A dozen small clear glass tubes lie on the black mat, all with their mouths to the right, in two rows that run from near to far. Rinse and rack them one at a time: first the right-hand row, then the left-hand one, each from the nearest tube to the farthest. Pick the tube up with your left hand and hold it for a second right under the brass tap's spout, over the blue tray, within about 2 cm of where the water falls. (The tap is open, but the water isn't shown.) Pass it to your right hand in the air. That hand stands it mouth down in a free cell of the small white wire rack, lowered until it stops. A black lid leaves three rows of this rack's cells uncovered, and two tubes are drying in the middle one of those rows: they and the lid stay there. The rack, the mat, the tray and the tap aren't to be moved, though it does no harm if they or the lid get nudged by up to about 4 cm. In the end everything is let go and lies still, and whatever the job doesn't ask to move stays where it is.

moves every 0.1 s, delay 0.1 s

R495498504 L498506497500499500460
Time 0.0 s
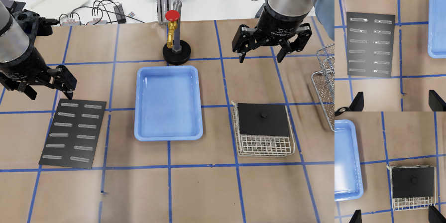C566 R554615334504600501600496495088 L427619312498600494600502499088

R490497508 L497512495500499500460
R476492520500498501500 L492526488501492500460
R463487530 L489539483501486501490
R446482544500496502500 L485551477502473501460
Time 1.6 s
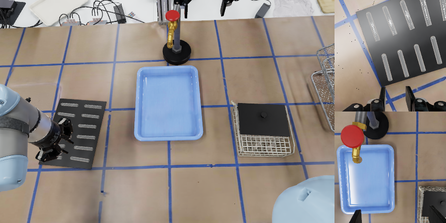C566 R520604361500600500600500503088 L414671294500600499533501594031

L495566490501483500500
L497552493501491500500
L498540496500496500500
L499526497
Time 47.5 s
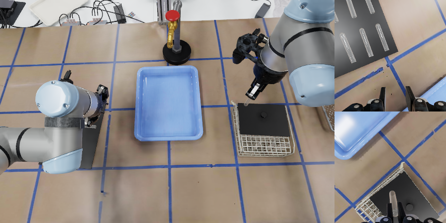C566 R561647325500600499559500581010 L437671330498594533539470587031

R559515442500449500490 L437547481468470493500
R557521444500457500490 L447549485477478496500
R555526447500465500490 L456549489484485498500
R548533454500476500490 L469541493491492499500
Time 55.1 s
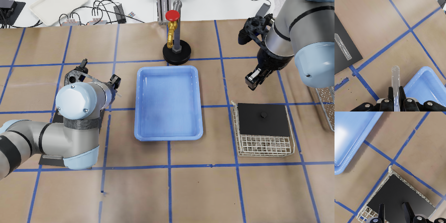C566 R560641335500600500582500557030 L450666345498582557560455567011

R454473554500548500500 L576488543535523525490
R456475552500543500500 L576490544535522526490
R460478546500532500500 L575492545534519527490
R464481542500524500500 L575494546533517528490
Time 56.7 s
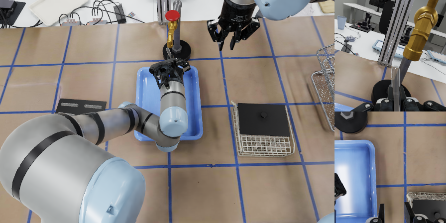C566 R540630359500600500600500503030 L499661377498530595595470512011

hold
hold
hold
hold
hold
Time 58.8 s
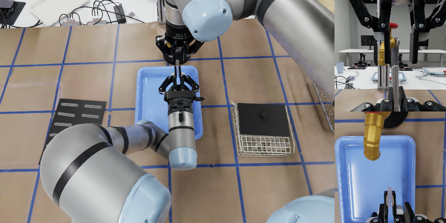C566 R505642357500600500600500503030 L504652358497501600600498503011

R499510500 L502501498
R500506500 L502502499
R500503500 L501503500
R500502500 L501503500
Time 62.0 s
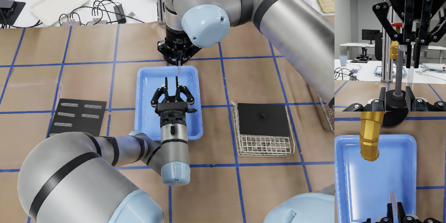C566 R506645357500600500600500503010 L497652347497509600600492503031

R568501481500495500490 L422519483462489464500
R581501471500491500490 L422522485459486463500
R583502462500479500490 L422525485458482464500
R580502456500468500490 L423526485458479465500
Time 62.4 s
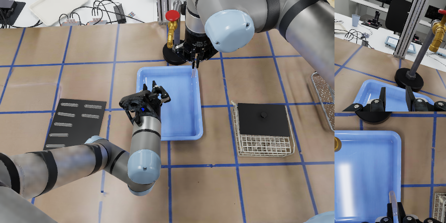C566 R520645353500600500600500506010 L479655344497539592593467517031

R574503451500458500490 L423526485457475467500
R568503448500452500490 L423526485457473469500
R563504446500448500490 L424526485457470471500
R560504444500447500490 L425527486457468473500
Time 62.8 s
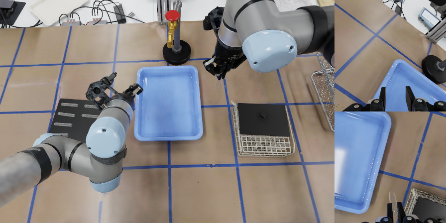C566 R539646342500600500593500537010 L460662341497570571576455547031

R558505442500446500490 L426527487458466477500
R556505441500446500490 L428529487458464480500
R555507440500445500490 L429533488458463484500
R554509440500445500490 L431537488459462487500
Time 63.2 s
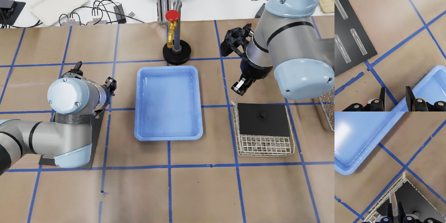C566 R553646329500600500568500574010 L442669338498591541550465580031

R553513441500447500490 L435543490464467491500
R552516442500449500490 L439549491468471493500
R550522445500458500490 L449550493477479496500
R548527448500465500490 L458550495484486498500
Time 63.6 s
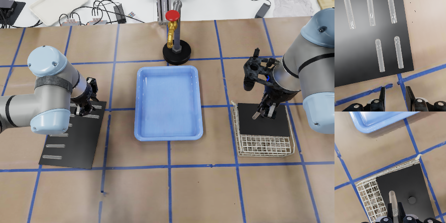C566 R566649314500600500529500596010 L426679336499599511522490597031

R542533456500477500490 L470542496491492499500
R537537463500485500490 L479535497495496499500
R528538473500492500490 L487523499498498500500
R521537481499496500490 L493515498
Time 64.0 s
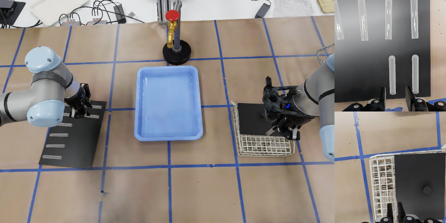C566 R577656304500600500506500600010 L418689335500600501513499599031

R514530488 L496509499
R509524493 L498506499
R505516496 L499504499
R503510497 L499503499
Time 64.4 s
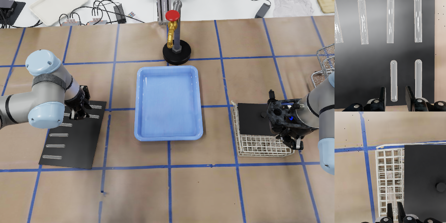C566 R581664300500600500504500600010 L416691335500600501512499599031

R502506498 L499502500
R501503499
R501502499
hold
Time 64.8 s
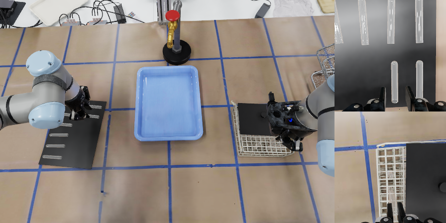C566 R582665300500600500504500600010 L416692335500600500512500599031

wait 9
R499502500 L501506500
R499505500 L500512499
R499508500 L500518499
R499509500 L500524498
R500510500 L500523499
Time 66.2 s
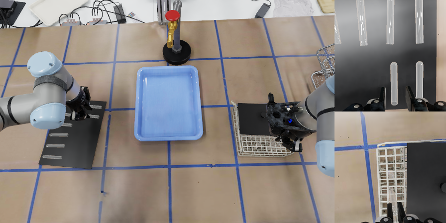C566 R582667300500600499504501600010 L416694335500600501512499599031

R500510500 L500522499
R500510500 L500518499
R500509500 L500514499
R500508500 L500510499
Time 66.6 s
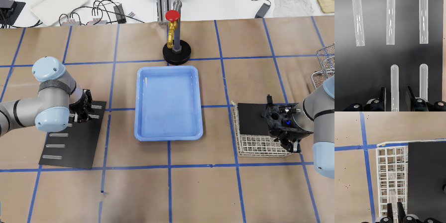C566 R582669300500600499504501600010 L416699335500600501512499599031

R500508500 L500506499
R500506500 L500504499
R500504500 L500503499
R500502500 L500502499
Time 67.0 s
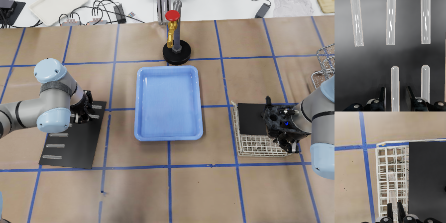C566 R582671299500600499504501600010 L416700335500600501512500599031

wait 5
R500502500
R500505500
R500511500
R500516500
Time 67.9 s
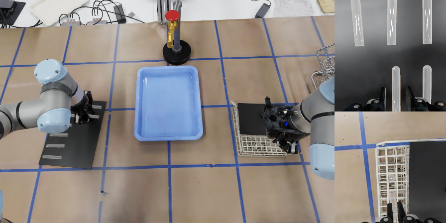C566 R582672299500600499504501600010 L416701335500600500512500599031

R500521500
R500523500
R500524500
R500523501
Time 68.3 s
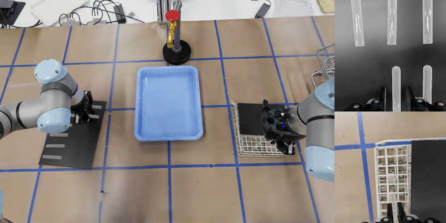C566 R582676300500600499504501600010 L416701335500600500512500599031

R500521501
R500519501
R499516500
R499514500
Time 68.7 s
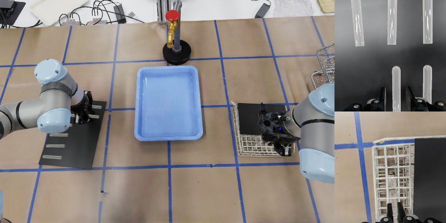C566 R582681300500600499504501600010 L416701335500600500512500599031

R499510500
R499508500
R500505500
R500503500
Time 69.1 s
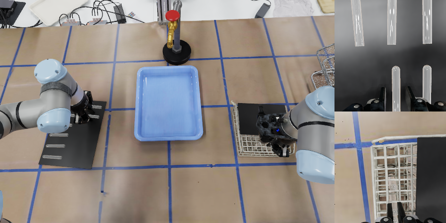C566 R582684300500600499504501600010 L416701335500600500512500599031

hold
hold
hold
hold
R500500500500500500520 L500500500500500500470
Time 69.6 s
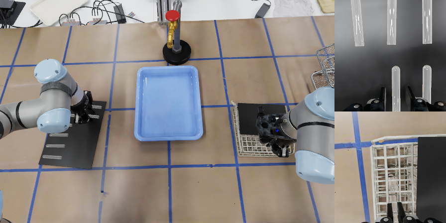C566 R582685300500600499504501600010 L416701335500600500512500599031

R500499500500500500520 L500500500500500500470
R499492501500500500520 L500500500500500500470
R499485501500500500520
R495466507501500500513 L501493500500500500481
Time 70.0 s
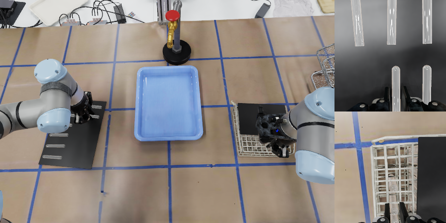C566 R582684300500600499504501600023 L416701335500600500512500599015

R492448513 L501486500500500500490
R482432527501504500500 L505466502501501500490
R473421539500508500500 L510449503502502500490
R466423547500520500500 L522434509510509501490
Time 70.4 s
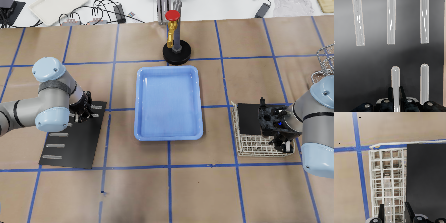C566 R580674303500600500505500600030 L416697335500600501513499599011

R462428552500532500500 L534425513517515501490
R460438554500543500500 L548428518525522504490
R459445556500550500500 L558434522531527505490
R459451557500554500500 L568446525535530509490
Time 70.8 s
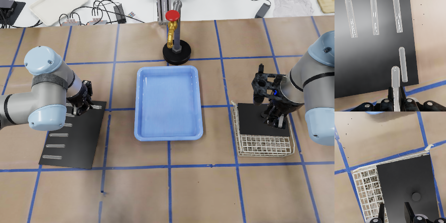C566 R571657315500600500527500596030 L423681338499599513523487596011

R458455558500556500500 L574455527537532511490
R457459559500557500500 L578465529538532514490
R457461560500558500500 L581471530538531517490
R456464561500558500500 L583477531538530520490
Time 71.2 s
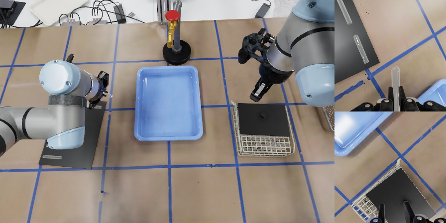C566 R561646329500600500568500574030 L440669346498590543549463579011

R456466561500558500500 L583482532538528522490
R457469559500554500500 L583485534538526524490
R458471558500550500500 L583488536538524526490
R462474553500539500500 L582489539538521527490
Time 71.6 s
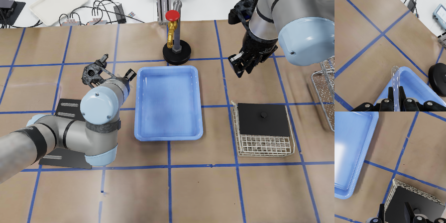C566 R551637344500600500594500534030 L460664354497572570573453551011

R465477548500530500500 L581492541537519529490
R472482538500519500500 L578495542533515526490
R478487530500512500500 L575499542529512524490
R486491519500506500500 L566502539521508518490
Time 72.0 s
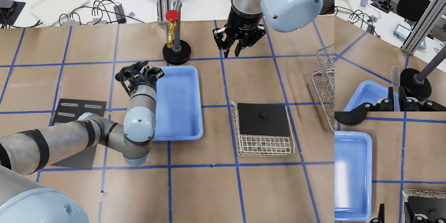C566 R543632355500600500600500507030 L480661365497546589589461523011

R491495512500503500500 L559504537514505512490
R495497506 L545505529508503507490
R497498503 L534505523504501504490
R499499501 L522504515502501502490
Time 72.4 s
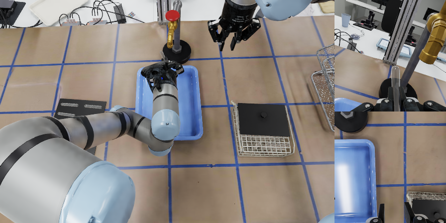C566 R540630359500600500600500503030 L494661374497532595594469513011

L513504509
L507504504
L503504502
L501503500
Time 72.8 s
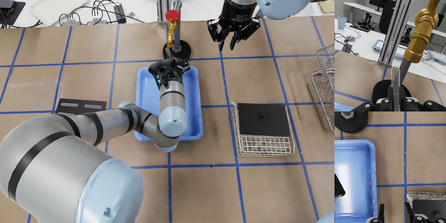C566 R540630359500600500600500503030 L498661377498531595595470512011

L500503500
L500502500
hold
hold
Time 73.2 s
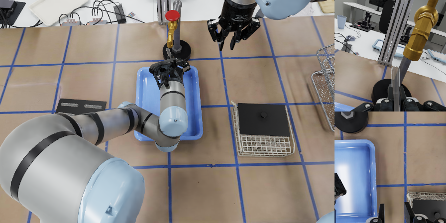C566 R540630359500600500600500503030 L499662377498531595595470512011

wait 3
R494500500
R487500499
R469501498 L500499495502500502490
R453502498 L500499490504501504490
R434504496 L502496476509502509490
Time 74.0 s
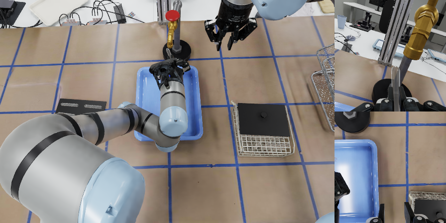C566 R537630359500600500600500503030 L498662377498531595595471512011

R420506495 L504495464513503514490
R417510495 L509488455518504519490
R417513495 L513482449520504522490
R435522496 L516478454520503521490
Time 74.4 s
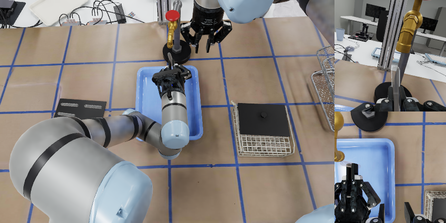C566 R519632358500600500600500503030 L500660369497521598598480507011

R452531497 L517476461518502519490
R470535498 L514479472514501515490
R483536499 L512482481511500511490
R491531499 L508488489507500507490
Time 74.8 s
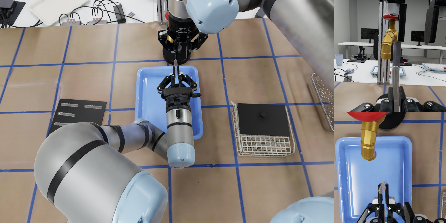C566 R506638357500600500600500503030 L503654360497505600600495503011

R496525499 L505493494504500504490
R498517500 L503497497502500502490
R499510500 L502499498
R499506500
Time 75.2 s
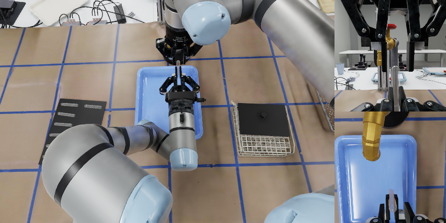C566 R505644357500600500600500503030 L505652358497501600600499503011

R499503500
R499502500
hold
hold
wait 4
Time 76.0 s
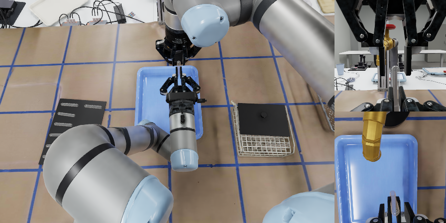C566 R505645357500600500600500503030 L505652357497500600600500503011

R500500500500500500470
R500499500500500500470
R500499500500500500470
hold
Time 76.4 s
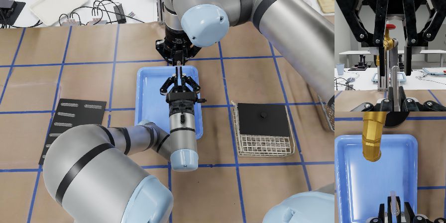C566 R505645357500600500600500503024 L505652357497500600600500503011

R500499500500500500481
R500499500500500500490
R500499500500500500490
R500499500500500500490 L500500500500500500520
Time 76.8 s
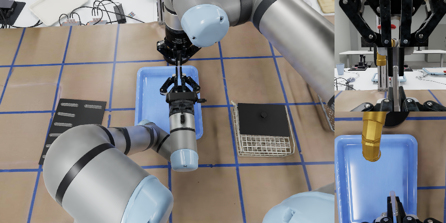C566 R505645357500600500600500503010 L505652357497500600600500503011

L500500500500500500520
L500500500500500500520
L500500500500500500520
L500499500500500500516
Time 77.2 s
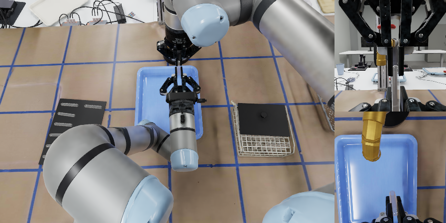C566 R505645357500600500600500503010 L505652357497500600600500503023

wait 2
L499499493
L499499486
L490499470498500498500
L481499456496500496500
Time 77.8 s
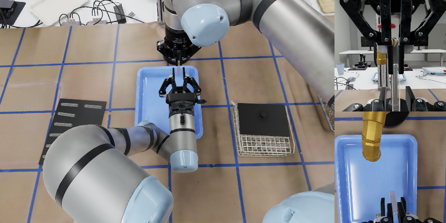C566 R505645357500600500600500503010 L505653356497501600600500503031

R506500500 L460501458488499488500
R513501499 L443503464480498480500
R531501496 L431508476472495472500
R548501492 L425512485466493467500
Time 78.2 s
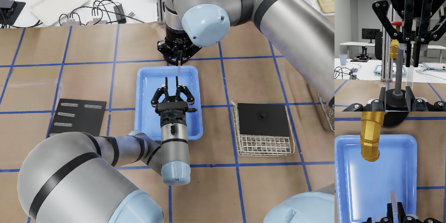C566 R506645357500600500600500503010 L497653347497510599600492504031

R566501481500495500490 L423517491462489464500
R579502471500491500490 L422521494460486463500
R581502462500479500490 L423523495459481463500
R578503456500468500490 L423524496458478464500
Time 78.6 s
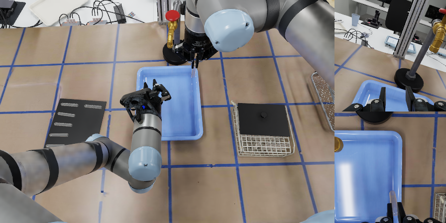C566 R520645353500600500600500507010 L479656346497540592593467517031

R571503451500458500490 L424525496458475466500
R566504448500452500490 L424524497457473468500
R561504445500448500490 L425525497458470471500
R557504443500447500490 L426524498458468473500
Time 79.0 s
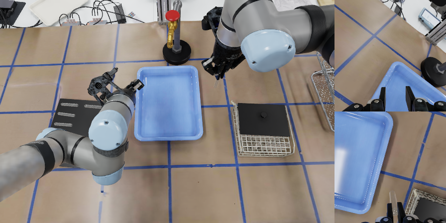C566 R538646342500600500593500537010 L461662346497570571575454548031

R555505441500446500490 L427526499458465477500
R553505440500446500490 L428528499458464480500
R552507440500445500490 L430532499458463484500
R551509439500445500490 L431536499459462487500
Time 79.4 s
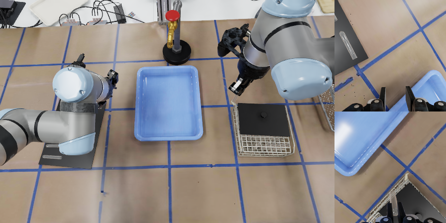C566 R551646328500600500567500574010 L443669346498591541548465580031

R549513441500447500490 L436543499463466490500
R548517443500449500490 L439548499468471493500
R546523446500458500490 L449549499477479496500
R544528449500466500490 L458549499485486498500
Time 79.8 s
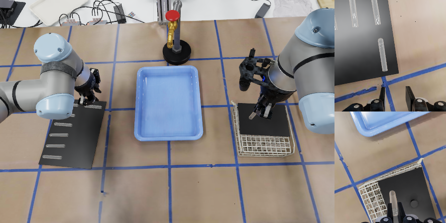C566 R564649314500600500529500596010 L427679346499599510520490597031

R539534456500477500490 L470541500491492499500
R534538463500486500490 L479533500495496500500
R527538473500492500490 L487522500498498500500
R520537481500496500490 L493513501
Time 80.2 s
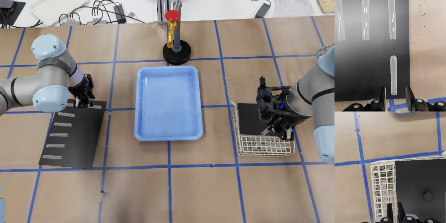C566 R573656303500600500506500600010 L419689345500600500511500599031

R513530488 L496508500
R509524493 L498504500
R505515496 L499503500
R503510498
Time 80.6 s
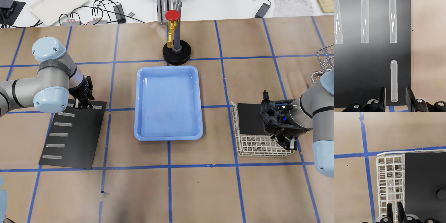C566 R577664300500600500504500600010 L418692346500600500511500599031

R501506498
R501503499
R500502499
hold
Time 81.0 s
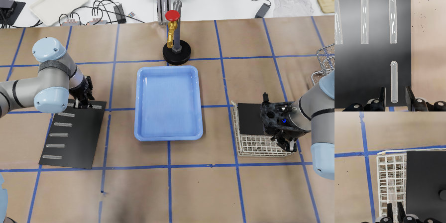C566 R578666300500600500504500600010 L417692346500600500511500599031

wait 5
R500503500 L500505500
R500505500 L500511499
R500507500 L500517499
R500509501 L500522499
R500509501 L500522500
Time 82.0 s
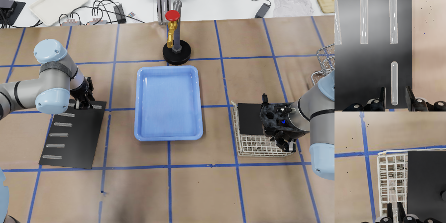C566 R578667299500600500504500600010 L417694345500600500511500599031

R500509501 L500521500
R500509500 L500517500
R500509500 L500513500
R500508500 L500508500
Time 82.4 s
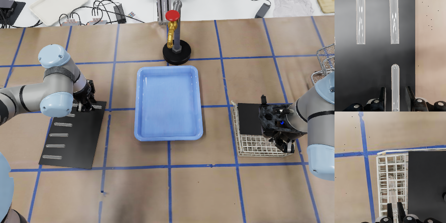C566 R578669300500600500504500600010 L417699345500600500511500599031

R500507500 L500505500
R500505500 L500503500
R500503500
hold
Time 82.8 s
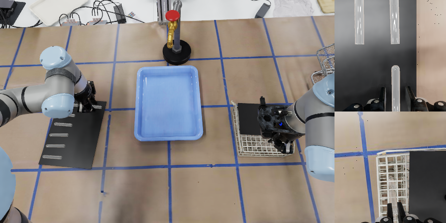C566 R578671299500600500504500600010 L417700345500600500511500599031

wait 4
R500502500
R500505500
R500511500
R500516500
